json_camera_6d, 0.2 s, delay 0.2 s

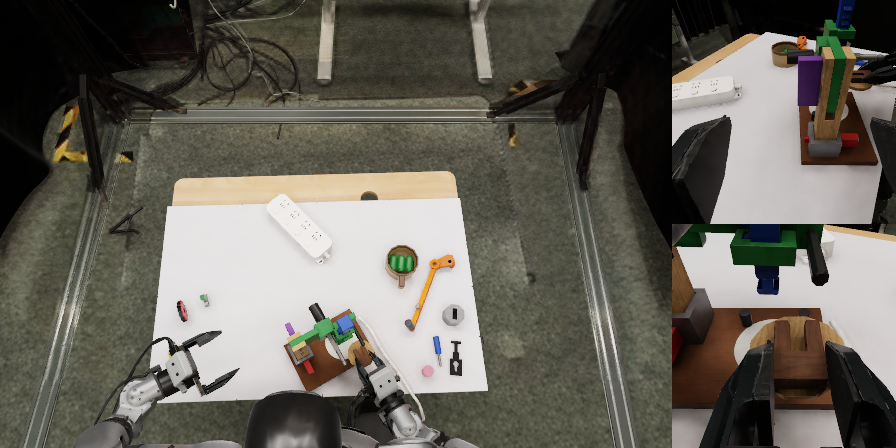R 64 301 1061, -47 -65 60, 87 -45 19, 28. L -221 257 948, 84 -38 39, 51 80 -31, 78. Camera 1196, -1 -38 -92
{"right": {"position": [0.064, 0.301, 1.061], "rotation": [-0.153, -0.614, -0.775, 0.871, -0.455, 0.188], "gripper": 0.028}, "left": {"position": [-0.221, 0.257, 0.948], "rotation": [0.200, -0.458, -0.866, 0.507, 0.805, -0.308], "gripper": 0.078}}

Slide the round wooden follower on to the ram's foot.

{"right": {"position": [0.043, 0.302, 1.060], "rotation": [-0.132, -0.645, -0.753, 0.868, -0.443, 0.226], "gripper": 0.000}, "left": {"position": [-0.223, 0.266, 0.952], "rotation": [0.208, -0.487, -0.848, 0.506, 0.796, -0.333], "gripper": 0.078}}
